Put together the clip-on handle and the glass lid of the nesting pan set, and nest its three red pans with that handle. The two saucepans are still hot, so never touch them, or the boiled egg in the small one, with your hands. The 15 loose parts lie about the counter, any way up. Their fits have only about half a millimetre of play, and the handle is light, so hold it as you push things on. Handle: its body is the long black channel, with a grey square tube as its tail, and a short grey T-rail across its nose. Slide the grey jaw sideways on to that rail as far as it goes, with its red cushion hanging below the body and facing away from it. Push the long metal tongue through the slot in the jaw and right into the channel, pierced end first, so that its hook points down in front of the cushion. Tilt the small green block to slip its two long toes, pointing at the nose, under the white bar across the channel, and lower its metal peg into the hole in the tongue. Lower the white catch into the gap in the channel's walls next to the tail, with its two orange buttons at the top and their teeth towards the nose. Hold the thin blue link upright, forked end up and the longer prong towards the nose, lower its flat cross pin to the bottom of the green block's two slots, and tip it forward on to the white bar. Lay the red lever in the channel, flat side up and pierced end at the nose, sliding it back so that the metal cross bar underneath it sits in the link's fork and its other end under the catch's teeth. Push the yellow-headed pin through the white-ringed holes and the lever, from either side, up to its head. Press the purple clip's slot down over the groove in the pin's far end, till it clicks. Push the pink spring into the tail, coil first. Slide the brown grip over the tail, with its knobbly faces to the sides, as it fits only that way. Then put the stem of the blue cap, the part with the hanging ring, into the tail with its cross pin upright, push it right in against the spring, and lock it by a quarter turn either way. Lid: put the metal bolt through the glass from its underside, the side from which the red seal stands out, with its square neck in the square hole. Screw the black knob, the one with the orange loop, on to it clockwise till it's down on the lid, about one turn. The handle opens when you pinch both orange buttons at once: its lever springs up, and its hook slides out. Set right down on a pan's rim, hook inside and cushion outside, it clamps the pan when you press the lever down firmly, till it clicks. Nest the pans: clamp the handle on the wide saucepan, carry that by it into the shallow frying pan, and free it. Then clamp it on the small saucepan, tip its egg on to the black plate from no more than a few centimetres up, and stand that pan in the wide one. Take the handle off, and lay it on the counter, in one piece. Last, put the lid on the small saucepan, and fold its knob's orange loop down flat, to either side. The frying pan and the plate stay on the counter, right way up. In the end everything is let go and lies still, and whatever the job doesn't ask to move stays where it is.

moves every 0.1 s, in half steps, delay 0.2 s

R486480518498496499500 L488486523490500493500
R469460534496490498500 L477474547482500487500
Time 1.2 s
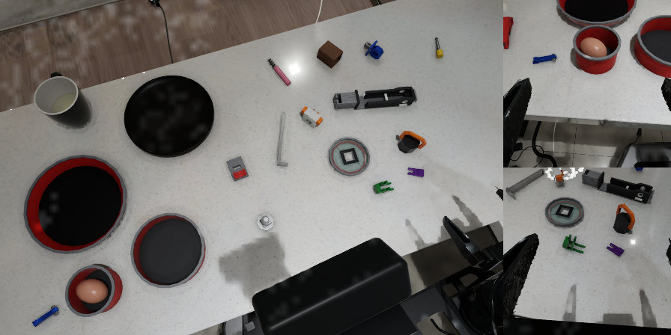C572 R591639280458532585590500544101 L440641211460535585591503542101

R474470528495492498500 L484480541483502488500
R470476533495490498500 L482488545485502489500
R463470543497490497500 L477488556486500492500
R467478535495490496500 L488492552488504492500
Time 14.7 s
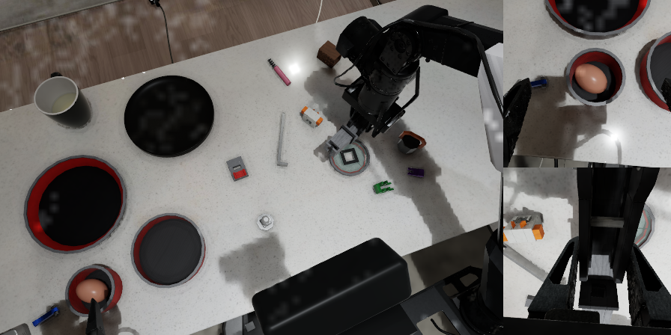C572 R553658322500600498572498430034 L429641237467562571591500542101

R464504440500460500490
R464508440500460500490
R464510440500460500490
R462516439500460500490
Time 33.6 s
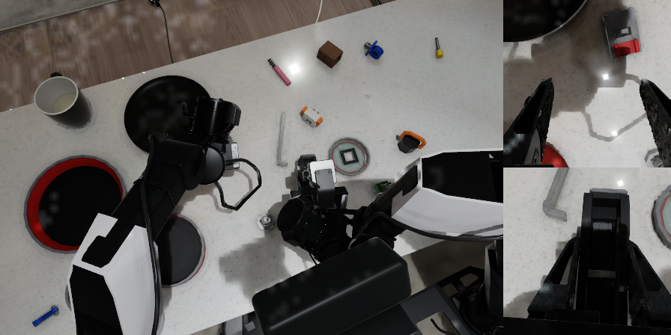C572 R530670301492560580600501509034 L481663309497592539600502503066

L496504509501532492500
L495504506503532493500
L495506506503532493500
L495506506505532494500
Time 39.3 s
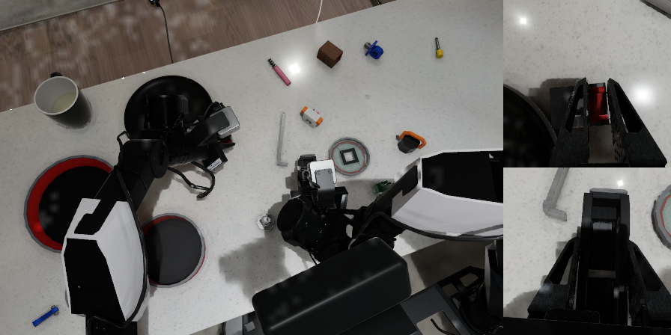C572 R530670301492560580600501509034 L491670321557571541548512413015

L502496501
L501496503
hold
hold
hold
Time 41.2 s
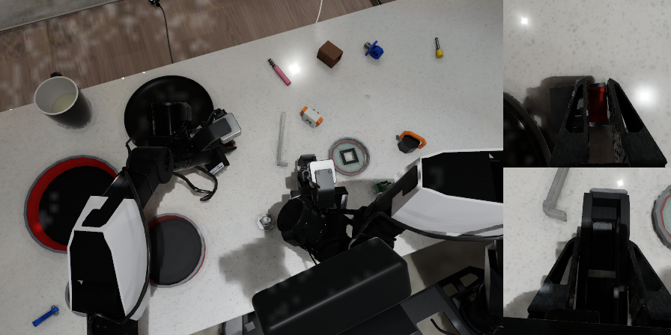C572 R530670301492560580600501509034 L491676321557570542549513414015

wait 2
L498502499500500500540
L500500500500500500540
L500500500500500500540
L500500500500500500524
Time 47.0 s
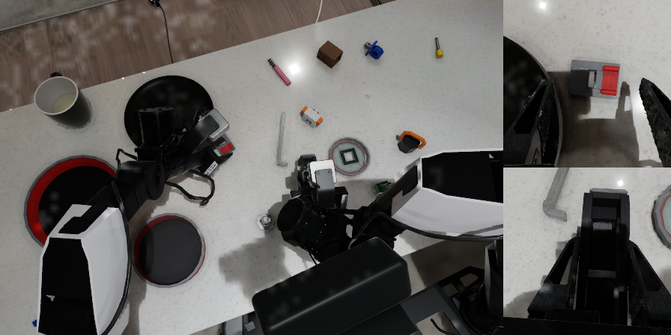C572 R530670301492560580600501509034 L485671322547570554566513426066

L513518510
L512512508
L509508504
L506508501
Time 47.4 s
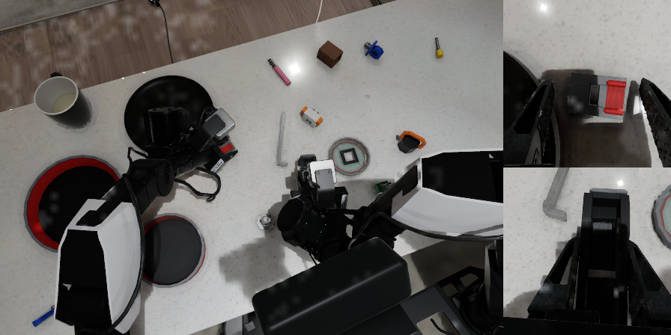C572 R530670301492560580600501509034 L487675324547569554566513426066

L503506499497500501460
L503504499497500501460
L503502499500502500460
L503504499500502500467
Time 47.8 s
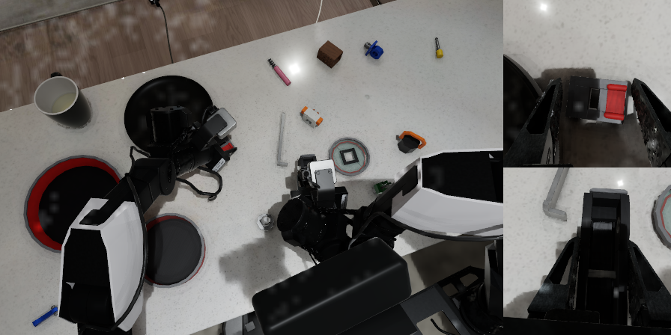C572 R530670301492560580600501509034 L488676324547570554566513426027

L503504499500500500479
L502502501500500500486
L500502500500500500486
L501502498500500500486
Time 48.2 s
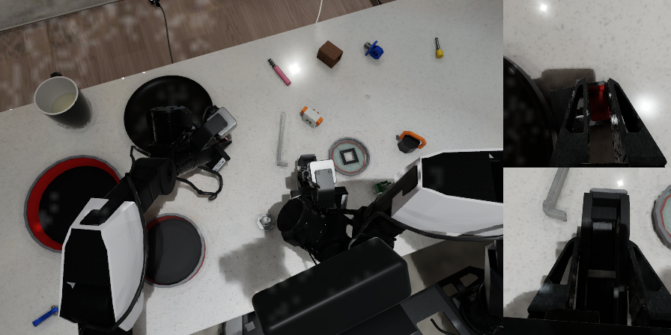C572 R530670301492560580600501509034 L488676324547570554566513426015

hold
hold
hold
hold
L500484500
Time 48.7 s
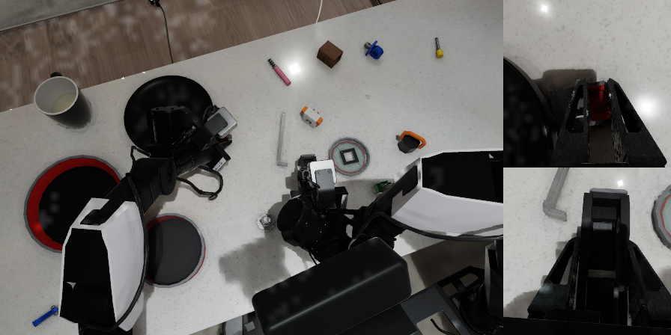C572 R530670301492560580600501509034 L488676325547569555566513426015

L500468500
L500460500
L498450505
L497460507
L497476507
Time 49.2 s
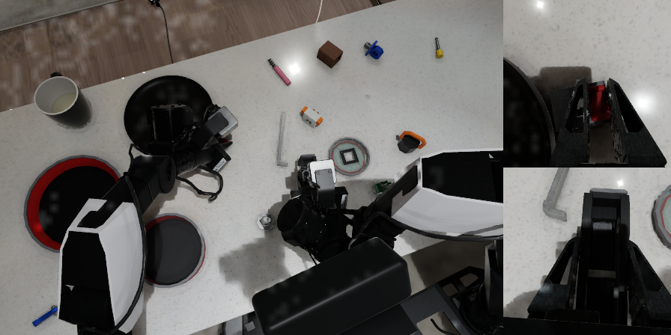C572 R530670301492560580600501509034 L488672323547571553565512425015

L498490505
L498492504
L498492504
L498492504
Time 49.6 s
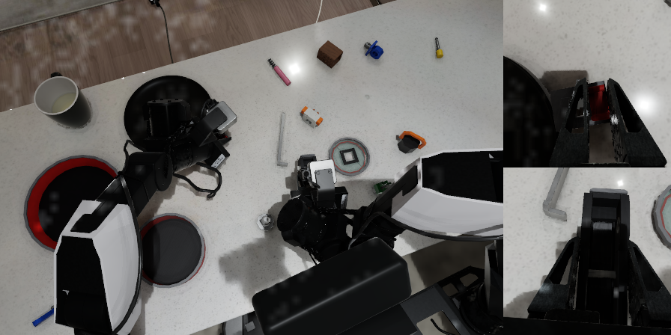C572 R530670301492560580600501509034 L488669324547570554566513426015

L499494502
L499498502
hold
L498510499
L498520499
L496526498
L496524498
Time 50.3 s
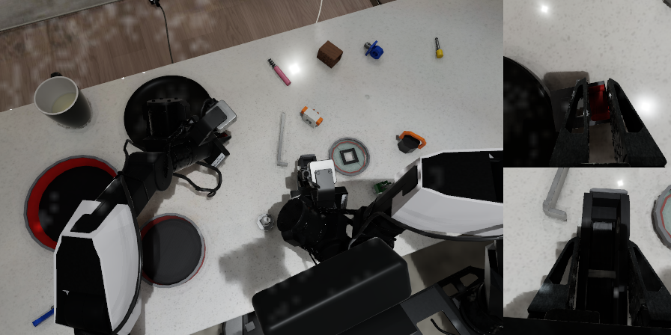C572 R530670301492560580600501509034 L488669324547569555566514426015

L499524497
L496522498
L496522498
L496522498
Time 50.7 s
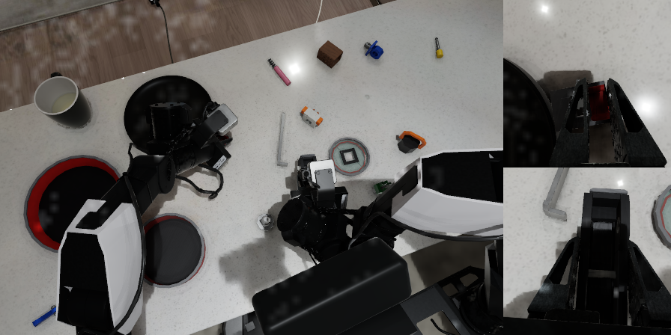C572 R530670301492560580600501509034 L489673324547569555566513426015

L496518498
L496512498
L498508499
L497504501
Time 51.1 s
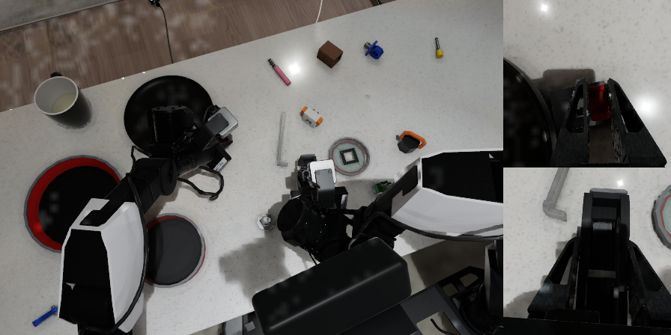C572 R530670301492560580600501509034 L488675324547570554566513426015

L498506499
L498506499
L498504499
L498504499
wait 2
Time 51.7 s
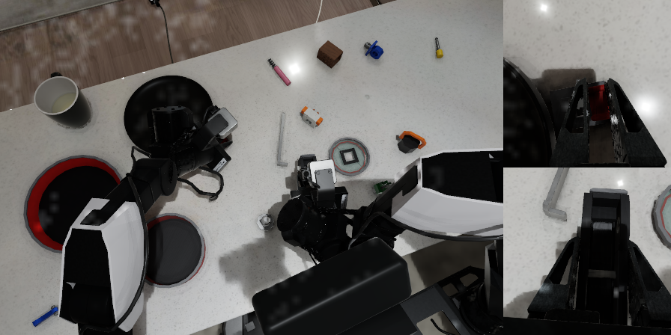C572 R530670301492560580600501509034 L488675324547569554566513426015

L498502499497500501540
L498502499497500501540
L498502499499500502540
L499498502500500500525
L499498502500500500510
hold
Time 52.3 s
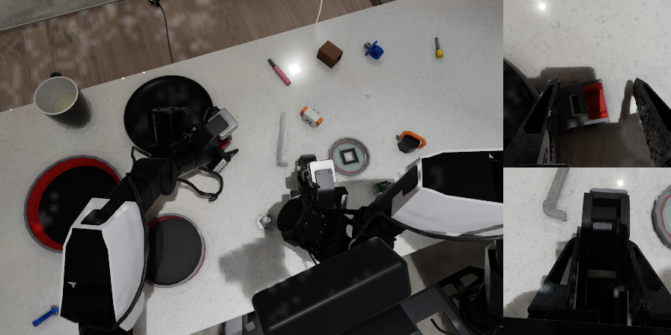C572 R530670301492560580600501509034 L488676324547570553566513426063

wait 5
L496492494
L491482487
L481470483
L478462481
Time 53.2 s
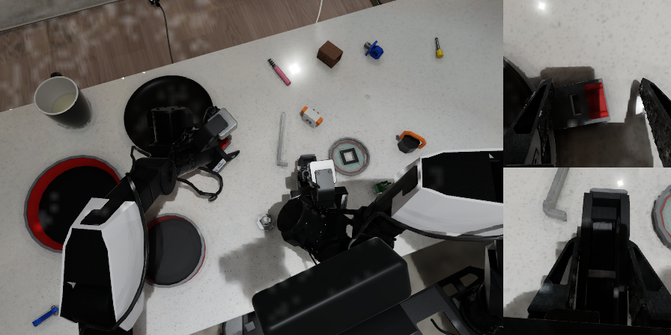C572 R530670301492560580600501509034 L488676323547571553566512425066

L477460479
L478464477
L485476485
L494488495
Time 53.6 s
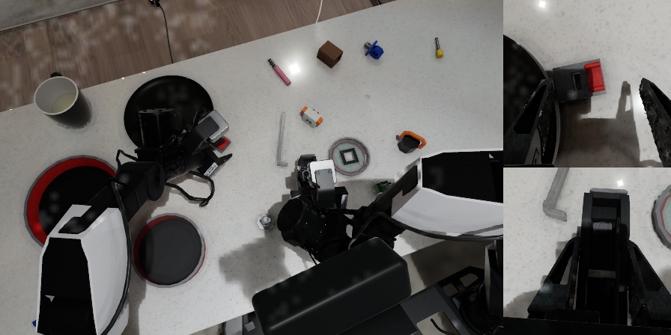C572 R530670301492560580600501509034 L484670319547571553566512426066

L500496500
hold
hold
R528492506 L505500498496492500488
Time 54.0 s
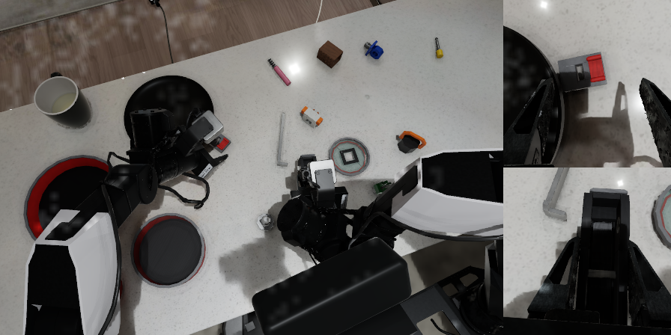C572 R530670301492560580600501509034 L482668318546570554566513426066

R558486513498502499490 L508500497491482500488
R577480519 L511500496488478501492
R578476522 L515494496490480502500
R578474522 L512492499492478503500
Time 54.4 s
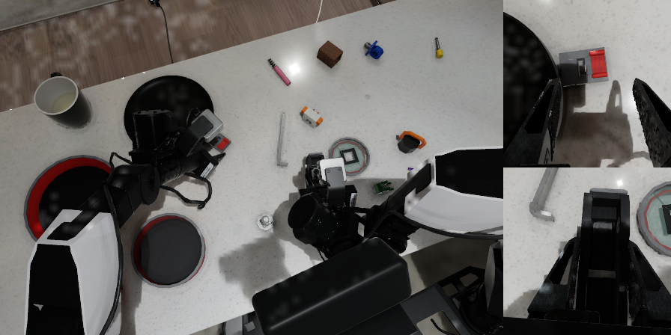C572 R538668303492560579600500509034 L482669318540574554573509433054

R574476520 L509490500493478501500
R574476520 L512492499495478502500
R577476519 L510494498494476504500
R575476518 L512496499495478502500
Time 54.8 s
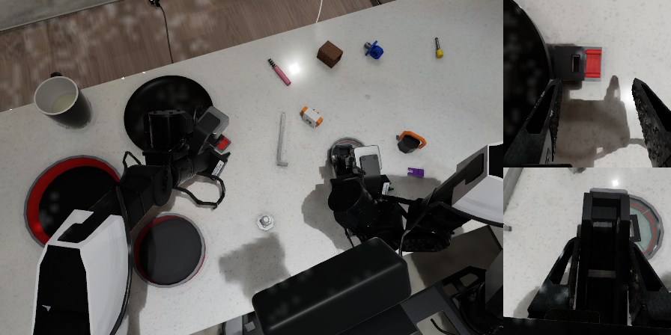C572 R551664306492561579600501509034 L483670318530578555583506445054

R547484512 L512496497493474501500
R520492505 L510496498492468503500
R504498502 L515496496495466502500
L517498497497466503500
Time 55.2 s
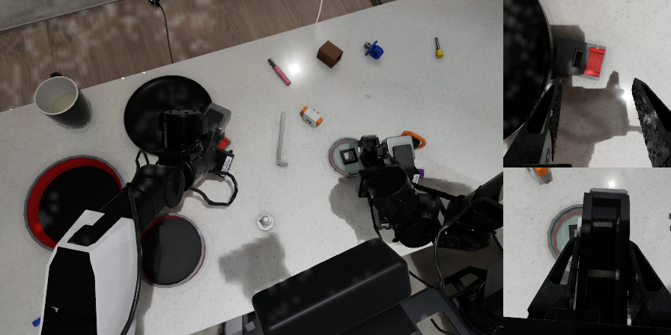C572 R560661308493560580600501508034 L484669317517581556593506464054

L517500497498466504500
L517500497501464503500
L517500497503466503500
L515500496503466503500
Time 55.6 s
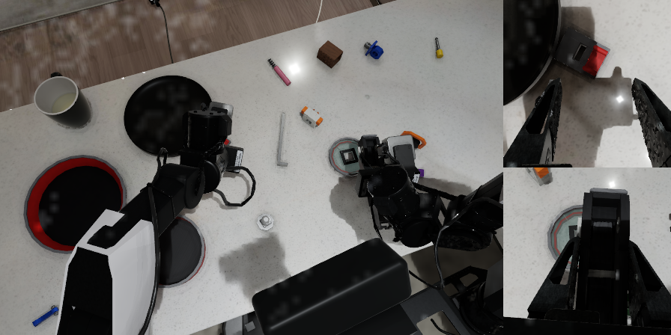C572 R560661308493560580600501508034 L485669317498582557599508493054

L515498496505466502500
L515500496508466501500
L517500497510466502500
L516500498512466503500
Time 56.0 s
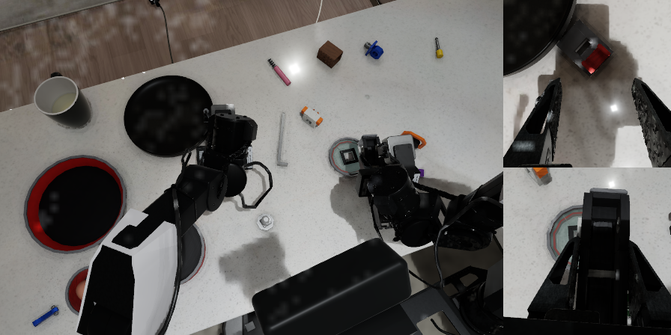C572 R560661308493560580600501508034 L486669316483580558598509516054

L517500497513468501500
L515500496514468502500
L513498495516468503500
L517498497519470502500
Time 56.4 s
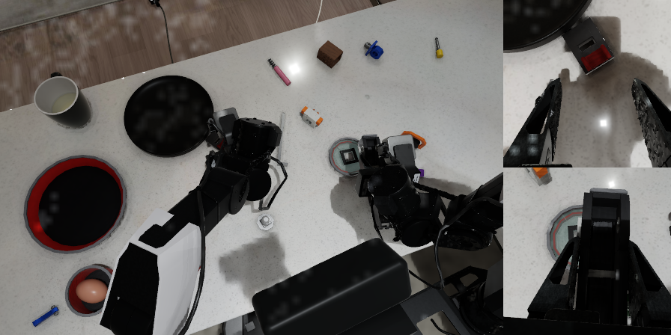C572 R560661308493560580600501508034 L487669316467574559591508541054

L517500497519472502500
L514500498522470501500
L507506503513482499500
L500510509
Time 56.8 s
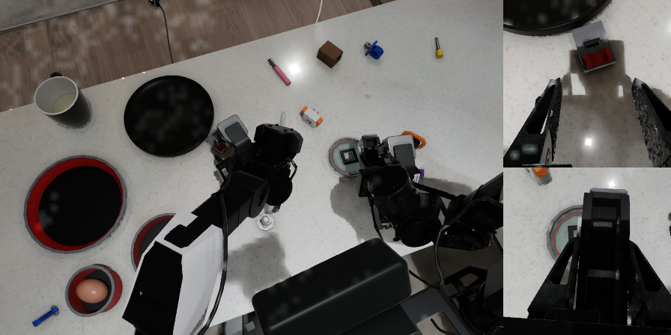C572 R560661308493560580600501508034 L489668315452565559579502561054

L495508511
L491506511
L491508511
L491510511
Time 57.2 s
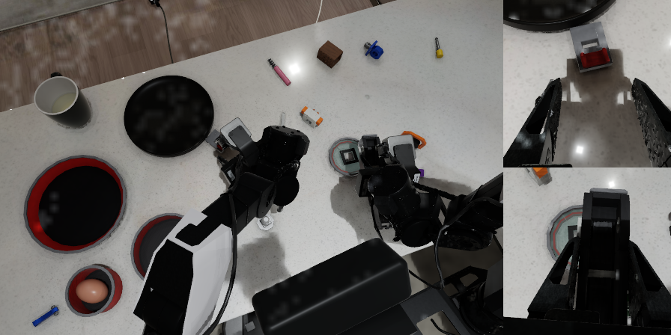C572 R560661308493560580600501508034 L489670316452564560578501563054

L491508509
L496504505
hold
hold
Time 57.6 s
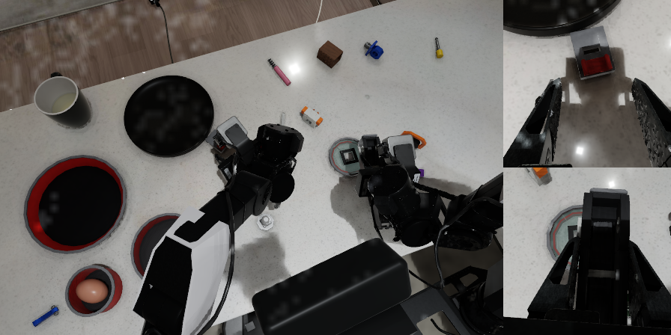C572 R560661308493560580600501508034 L488672318451564559578501563054

hold
L492510514
L482520525
L478526525
L481522518
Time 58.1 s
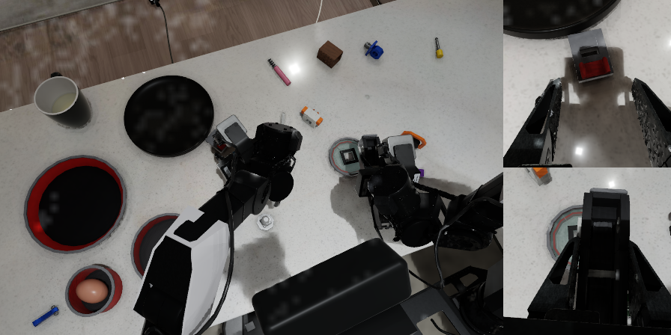C572 R560661308493560580600501508034 L487673320452564560578500562054

L489516515
L490512513
L491508509
L496504505
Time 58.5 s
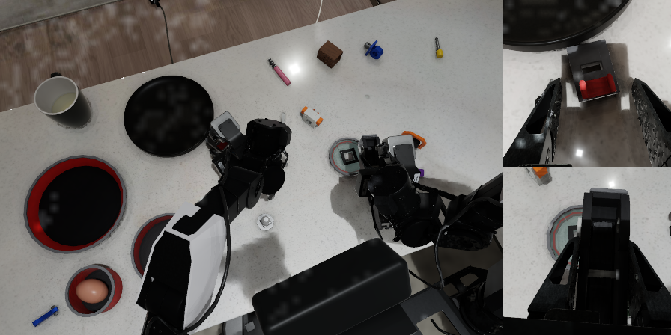C572 R560661308493560580600501508034 L484677323452564560578500563054

L499498502498500499460
L500498500498500499460
L500500500500500500460
L500502500500500500464
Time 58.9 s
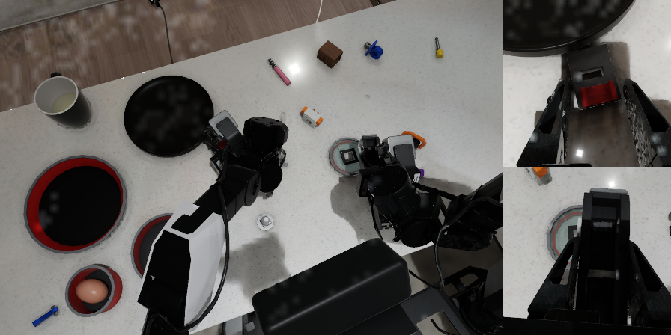C572 R560661308493560580600501508034 L483677323452565559578501563037

L500500500500500500464
L500500500499500502464
hold
hold
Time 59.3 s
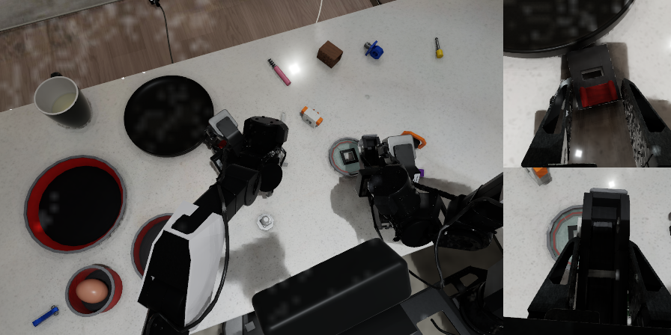C572 R560661308493560580600501508034 L484677324452564559578501563037

hold
hold
L503482499
L505466498
L503456499
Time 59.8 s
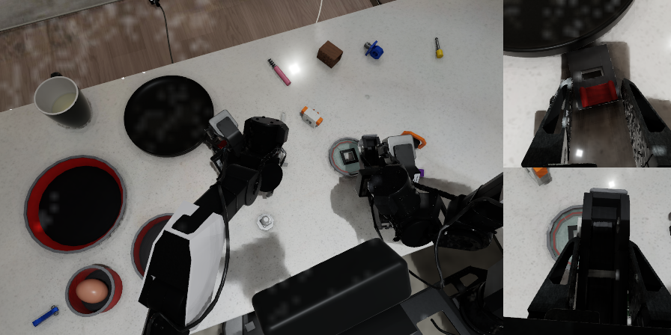C572 R560661308493560580600501508034 L483677323451565559578502562037

L504452502
L501464503
L501480503
L502492501
